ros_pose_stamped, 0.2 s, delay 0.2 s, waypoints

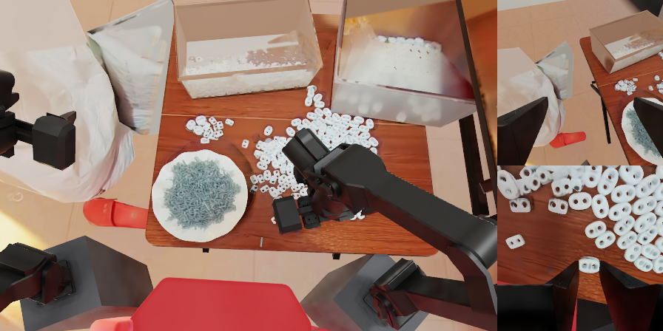R 147 -183 32, -1 -1 -100, 29 -96 1, 17. L 221 253 280, 73 -18 -65, -26 -96 -3, 86. Camera -34 -50 774, 35 1 -94, 5 -100 1
right_pose: {position: {x: 0.1468, y: -0.1835, z: 0.0321}, orientation: {x: 0.989, y: 0.146, z: -0.006, w: 0.004}}
right_gripper: {position: 0.0173}
left_pose: {position: {x: 0.2208, y: 0.2531, z: 0.2801}, orientation: {x: 0.901, y: -0.126, z: 0.414, w: 0.043}}
left_gripper: {position: 0.0860}

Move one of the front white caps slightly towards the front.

right_pose: {position: {x: 0.1356, y: -0.1832, z: 0.0317}, orientation: {x: 0.989, y: 0.146, z: -0.001, w: 0.004}}
right_gripper: {position: 0.0133}
left_pose: {position: {x: 0.2208, y: 0.2537, z: 0.2799}, orientation: {x: 0.901, y: -0.124, z: 0.414, w: 0.043}}
